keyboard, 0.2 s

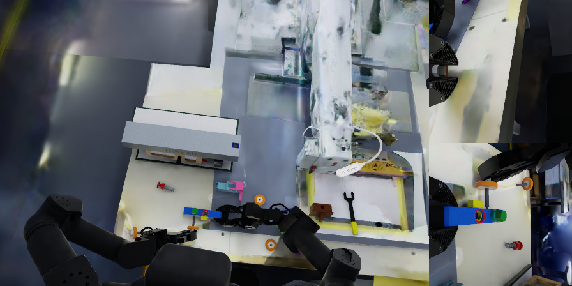R 35 1416 256, -88 47 12, 13 0 99, 26. L -70 1420 186, 55 79 28, -84 53 14, 16. Camera 1441, 1 93 37, 100 -1 0

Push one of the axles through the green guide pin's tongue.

R> x7 L> w1 x6
